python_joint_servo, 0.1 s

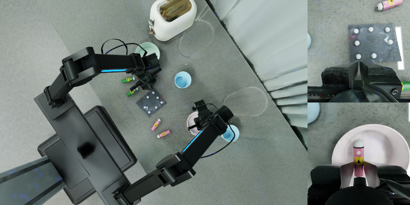R joints 4 145 114 -56 -4 -71, 484 -206 35, 2 8 -100, -97 26 0, 17. L joints -15 127 75 -28 29 -107, 371 64 43, -2 -50 -87, -100 1 1, 3. Camera 304 -56 1131, 4 5 -100, 82 -58 0
right.servo_j([0.066, 2.529, 1.996, -0.973, -0.078, -1.235])
right.gripper.move(0.017)
left.servo_j([-0.266, 2.215, 1.305, -0.487, 0.507, -1.871])
left.gripper.move(0.003)

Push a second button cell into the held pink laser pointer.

right.servo_j([0.068, 2.536, 1.992, -0.965, -0.071, -1.230])
right.gripper.move(0.000)
